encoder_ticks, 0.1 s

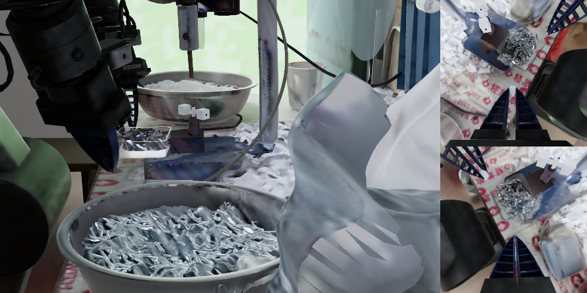R joints 5 -46 51 -124 -17 53 -94, 157 -94 42, 22 40 -89, 87 -49 0, 2. L joints 11 42 -44 -123 -160 -51 -76, 169 84 45, 24 -44 -87, -87 -49 0, 12. Camera 248 -945 324, 6 95 -29, 100 -7 -2
2105,1521,2628,633,1859,2650,976,2,2178,2528,1553,644,223,1467,1186,12

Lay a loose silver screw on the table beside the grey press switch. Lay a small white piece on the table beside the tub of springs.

2094,1556,2644,691,1869,2628,966,0,2163,2497,1530,707,211,1502,1202,0
